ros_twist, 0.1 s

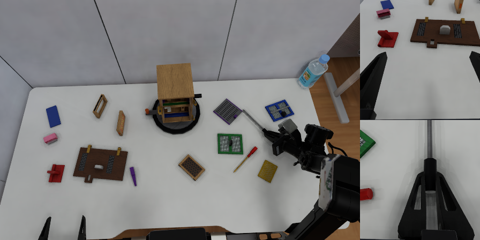R 397 -358 21, 68 48 -56, 56 -83 -4, 14. L 120 329 101, 99 2 -15, 1 -100 -4, 97. Camera 72 -12 879, 42 -1 -91, -5 -100 -1

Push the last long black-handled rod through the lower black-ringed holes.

right_twist: {linear: {x: -0.002, y: 0.000, z: -0.013}, angular: {x: 0.00, y: 0.00, z: 0.00}}
right_gripper: {position: 0.000}
left_twist: {linear: {x: 0.000, y: 0.000, z: 0.000}, angular: {x: 0.00, y: 0.00, z: 0.00}}
left_gripper: {position: 0.097}
